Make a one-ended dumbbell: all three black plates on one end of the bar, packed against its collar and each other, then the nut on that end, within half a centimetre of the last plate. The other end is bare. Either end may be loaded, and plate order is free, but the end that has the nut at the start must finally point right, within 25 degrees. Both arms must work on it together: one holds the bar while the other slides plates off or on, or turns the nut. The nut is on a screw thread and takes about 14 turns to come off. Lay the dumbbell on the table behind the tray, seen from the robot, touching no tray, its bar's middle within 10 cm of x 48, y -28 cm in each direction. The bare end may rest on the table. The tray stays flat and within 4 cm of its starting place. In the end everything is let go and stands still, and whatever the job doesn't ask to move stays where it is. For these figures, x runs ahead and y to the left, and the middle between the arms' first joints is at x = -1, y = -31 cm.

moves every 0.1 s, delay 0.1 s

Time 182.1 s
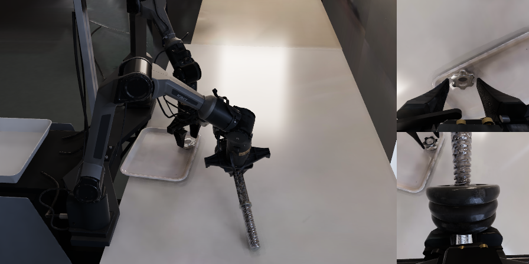C532 R524693505503589545599491512022 L492708561498600502438500422059

R503493502 L499507500
R503494502 L499504500499500499472
R503494502 L499503500499500499472
R503493502 L499503500499500499485
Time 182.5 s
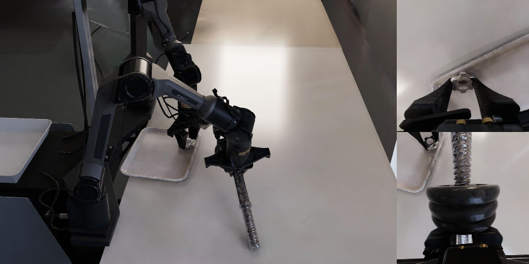C532 R524693505503589545599491512022 L492709561498600502438500422046

R503493502 L499503501500501499485
R503494502 L499502501500501499485
R503494502 L499490501
R503493502 L500478501500500499490
R503493502 L506474504500492500490
R503494502 L513474505500484499490
R503494502 L519481506500478499490
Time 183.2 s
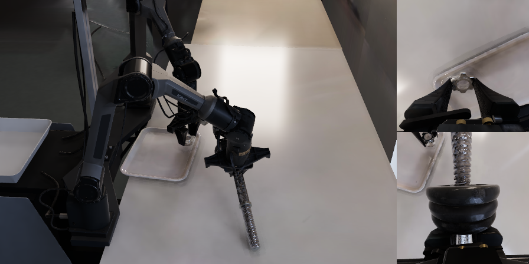C532 R524693505503589545599491512022 L493705562498600502443500418046

R503493502 L521487506500475499490
R503493502 L522491506500475499490
R503494502 L521493507500475499490
R503494502 L521495508500475499490
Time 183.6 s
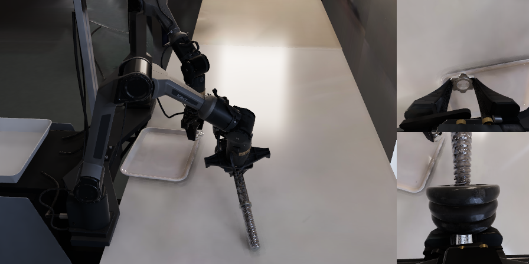C532 R524693505503589545599491512022 L499703564499600501468500405046

R503493502 L520496508500475500490
R503493502 L521496507500475500490
R503493502 L521495507500475500490
R503493502 L520495506500474500490
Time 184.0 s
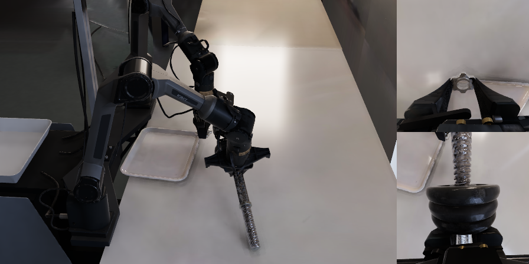C532 R524693505503589545599491512022 L505703567499600501492501400046

R503494502 L520495506500474500490
R503494502 L520495506500474500490
R503493502 L520495507500474500490
R503493502 L519495507500474500490
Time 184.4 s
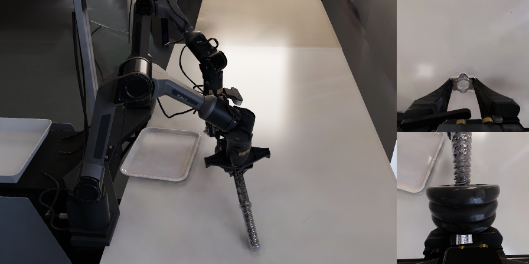C532 R524693505503589545599491512022 L512702569499600501524501403046

R503494502 L519496507500474500490
R503494502 L520496507500474500490
R503493502 L520495507500474501490
R503493502 L520495507500475501490
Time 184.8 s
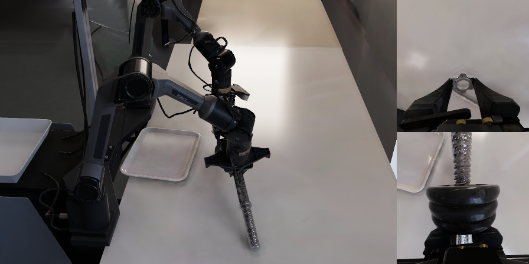C532 R524693505503589545599491512022 L518703572499600501550501414046

R503493502 L520495507500475500490
R503494502 L519495507500474500490
R503494502 L519495507500474500490
R503493502 L519494507501474500490
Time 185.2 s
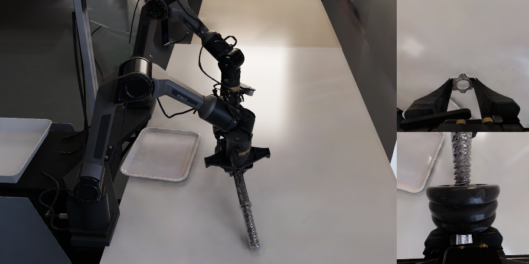C532 R524693505503589545599491512022 L524703574499600501572501431046

R503493502 L520494507501474500490
R503493502 L519495508500474501490
R503494502 L520495509500475500490
R503494502 L519495509500475500490
